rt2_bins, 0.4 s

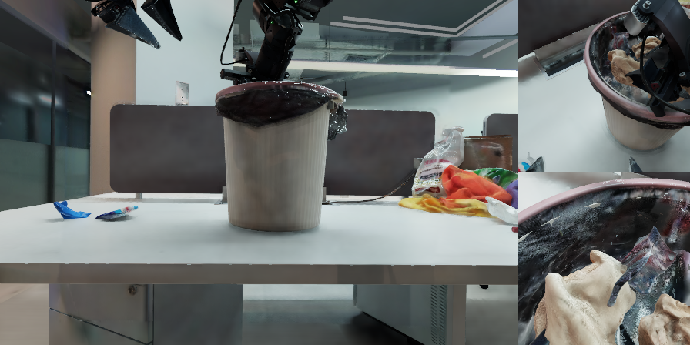R 539 15 233, 69 34 -64, 42 -91 -2, 38. L 422 161 335, 75 -45 -49, -51 -86 1, 53. Camera -47 -18 112, 100 3 -1, 3 -100 2

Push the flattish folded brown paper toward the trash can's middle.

0 128 128 128 128 128 128 255 128 128 128 128 128 128 99
